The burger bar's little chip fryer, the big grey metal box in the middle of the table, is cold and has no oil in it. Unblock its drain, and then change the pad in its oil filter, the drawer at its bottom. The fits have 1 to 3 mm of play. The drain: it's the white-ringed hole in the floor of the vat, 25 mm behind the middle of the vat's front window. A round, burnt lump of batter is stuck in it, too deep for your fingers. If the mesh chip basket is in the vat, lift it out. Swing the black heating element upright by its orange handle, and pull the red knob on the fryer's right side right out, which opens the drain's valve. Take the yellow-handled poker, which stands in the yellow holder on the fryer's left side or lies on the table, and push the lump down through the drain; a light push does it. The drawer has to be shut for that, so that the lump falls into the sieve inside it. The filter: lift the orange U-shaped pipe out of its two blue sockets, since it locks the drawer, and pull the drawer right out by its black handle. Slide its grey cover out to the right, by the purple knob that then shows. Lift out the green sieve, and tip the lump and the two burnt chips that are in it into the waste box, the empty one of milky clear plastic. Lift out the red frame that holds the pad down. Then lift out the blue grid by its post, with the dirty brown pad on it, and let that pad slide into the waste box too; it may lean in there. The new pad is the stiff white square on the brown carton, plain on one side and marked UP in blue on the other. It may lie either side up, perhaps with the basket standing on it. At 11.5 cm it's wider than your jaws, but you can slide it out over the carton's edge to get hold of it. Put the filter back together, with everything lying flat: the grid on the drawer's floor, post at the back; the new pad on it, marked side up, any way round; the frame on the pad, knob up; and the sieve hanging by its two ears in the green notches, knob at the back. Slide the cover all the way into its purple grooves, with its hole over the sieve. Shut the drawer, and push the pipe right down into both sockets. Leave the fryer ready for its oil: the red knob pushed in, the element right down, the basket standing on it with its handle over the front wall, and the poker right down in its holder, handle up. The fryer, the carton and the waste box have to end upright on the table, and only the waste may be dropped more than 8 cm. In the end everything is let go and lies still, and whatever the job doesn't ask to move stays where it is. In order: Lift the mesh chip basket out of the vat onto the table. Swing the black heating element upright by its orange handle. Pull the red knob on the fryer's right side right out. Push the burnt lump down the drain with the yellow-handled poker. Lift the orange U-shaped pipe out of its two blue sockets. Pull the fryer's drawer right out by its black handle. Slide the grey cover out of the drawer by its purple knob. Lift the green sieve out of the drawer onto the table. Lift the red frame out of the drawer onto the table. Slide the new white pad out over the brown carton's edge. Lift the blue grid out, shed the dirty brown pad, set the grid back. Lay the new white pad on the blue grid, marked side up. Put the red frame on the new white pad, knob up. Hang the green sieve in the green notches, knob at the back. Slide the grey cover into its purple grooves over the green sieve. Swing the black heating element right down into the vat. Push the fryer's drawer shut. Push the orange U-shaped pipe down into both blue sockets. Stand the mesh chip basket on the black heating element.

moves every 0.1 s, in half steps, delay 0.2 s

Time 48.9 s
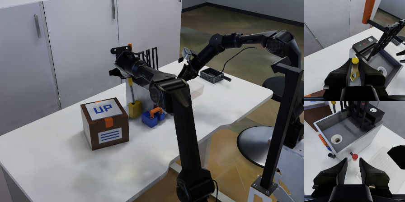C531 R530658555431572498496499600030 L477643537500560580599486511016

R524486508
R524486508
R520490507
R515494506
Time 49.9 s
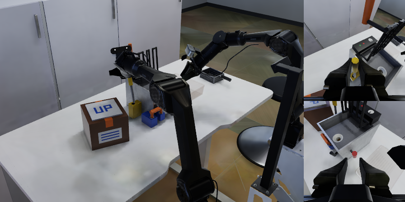C531 R534655555431572498496499600030 L477643537500560580599487511016

hold
hold
hold
L500500500502500501490
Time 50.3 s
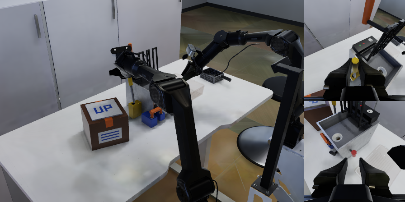C531 R535655556431573499497499600030 L477643537500560580599487511016

L497498500506500502490
hold
hold
L500506500
L501508498
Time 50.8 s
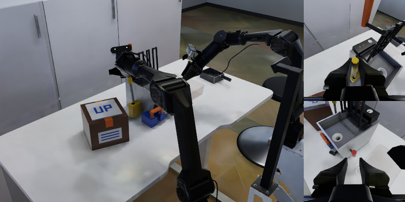C531 R535655556431573499497499600030 L476642537499557582599488510016

L501506498
L501504498
L500508500
L500512500
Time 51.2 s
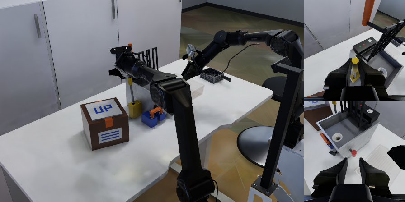C531 R535655556431573499497499600030 L476643537499558582599487510016

L500516500
L500518500
L502516501
L500516503
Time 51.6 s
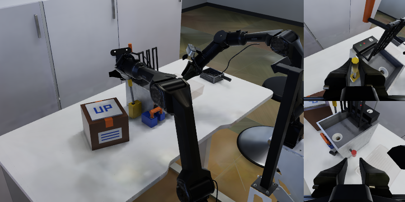C531 R535655556431573499497499600030 L476645537499558582599487510016

L502510501
L502506501
L498506506
L496508509
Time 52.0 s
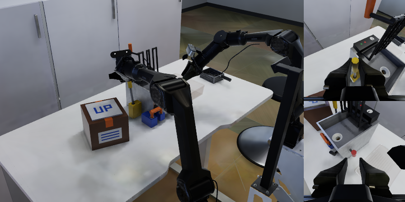C531 R535655556431573499497499600030 L476646537499557582599487510016

L496508509
L497508508
L500508503500502503490
L504510498505502506490
L505510496507500508490
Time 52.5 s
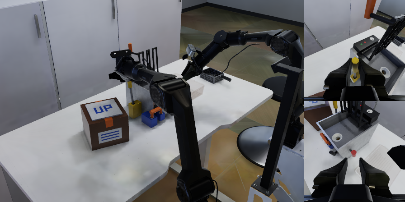C531 R535655556431573499497499600030 L476646537499557582599488510016

L508508493510500510490
L510502493512500511490
L509502494509500512490
L509504494509502512490
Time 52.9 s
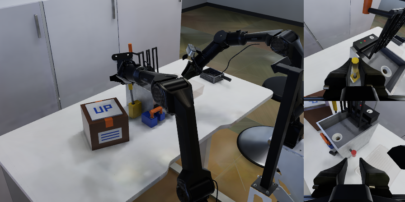C531 R535655556431573499497499600030 L477648536497554584599490510016

L510506493509502512490
L510506493509502512490
L509508494509500512490
L512508494507500510490
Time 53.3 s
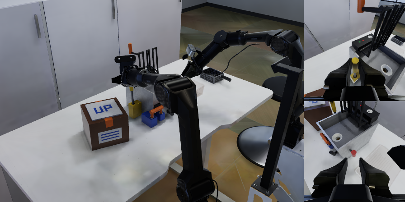C531 R535655556431573499497499600030 L478648534495549587599494509016

L509506494507502508490
L507504498504502505490
L504502501
hold
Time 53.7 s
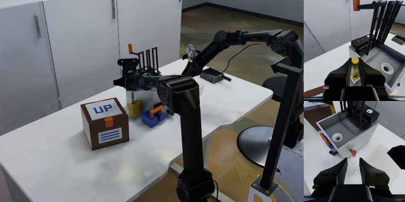C531 R535655556431573499497499600030 L480649533492545589600498509016

L503500502
L503500502
hold
hold
hold
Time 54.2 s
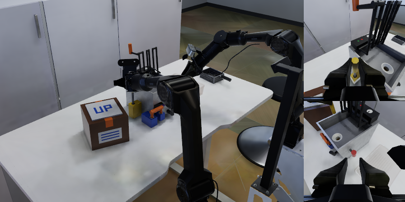C531 R535655556431573499497499600030 L480649533492544589600499509016

R523502492498512493500 L503516502
R545504486494524488500 L503532502
R564506481494534485500 L503544502
R570506477494538485500 L500554503
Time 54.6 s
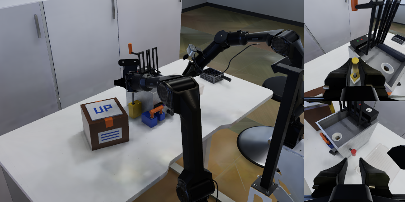C531 R537655555433574501501500600030 L480650533492544589600500508016

R573506479495540486500 L500554503
R573504482497542488500 L500548503
R574504485499542492500 L500534503
R572502487500544493500 L500524500
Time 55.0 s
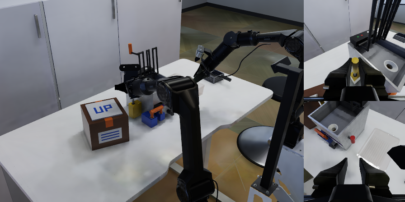C531 R549656552440579512522502597030 L480655533491543590600501509016

R570500490502542497500 L500520500
R569500491504540498500 L500520500
R555500493504532501500 L500518500498502496519
R542500494505526504500 L500518500498502496519
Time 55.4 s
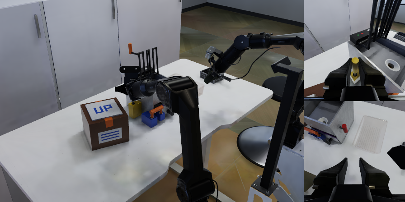C531 R561656549448582526545501589030 L480656533491543590600501509016

R521498498503516502500 L503504472498502496514
R508498499503508502500 L506484445
L507478450
L525450464501506496500
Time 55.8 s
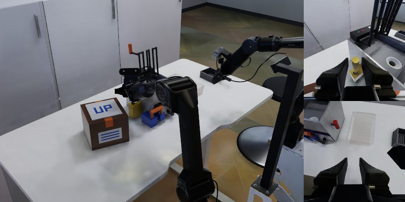C531 R568655549452581534558500581030 L480659531491545589600500510033

L543436472497508490500
L541444478497508490500
L558474483488506483500
L574498488477506478500
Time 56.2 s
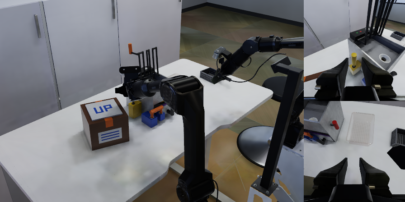C531 R568655549452580535558499581030 L482653525493546588600498509033

L560502493480504480500
L567512490476502482500
L571520488473500482500
L553514489478496486500
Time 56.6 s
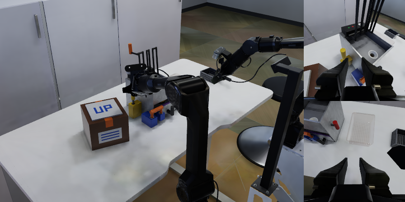C531 R568655549452580535558499581030 L491654522500556583599489508033

L556520485475496486540
L564532478469494484540
L553530482475496486535
L551532478471490488516
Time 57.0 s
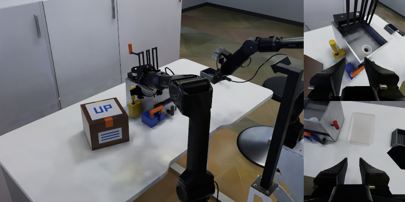C531 R568655549452580535558499581030 L500658520503567574598482512057

L548530479472488491505
L534522481476486492500
L530522477477482498500
L522520477476476502500
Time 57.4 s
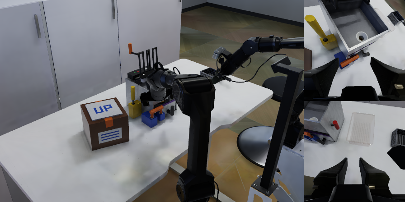C531 R568655549452580535558499581030 L509665516505578562595478520081

L512514481482478504500
L507508480484474508500
L504504481485470514500
L498496483491460518500
